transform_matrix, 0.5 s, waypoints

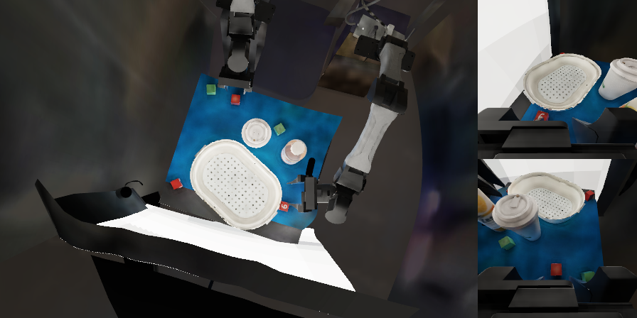R 304 -176 64, 67 13 -73, 19 -98 0, 52. L 562 100 56, 29 -84 -45, -94 -34 3, 60. Camera 660 -36 1505, -10 -4 -99, -34 94 0
right matrix: 0.718 0.192 0.669 0.304 0.139 -0.981 0.132 -0.176 0.682 -0.002 -0.732 0.064; gripper: 0.052
left matrix: 0.178 -0.939 0.294 0.562 -0.413 -0.343 -0.844 0.100 0.893 0.029 -0.448 0.056; gripper: 0.060

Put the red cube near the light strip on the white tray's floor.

right matrix: 0.740 0.192 0.645 0.308 0.145 -0.981 0.126 -0.175 0.657 0.000 -0.754 0.036; gripper: 0.053
left matrix: 0.168 -0.942 0.289 0.580 -0.425 -0.334 -0.842 0.100 0.890 0.019 -0.456 0.031
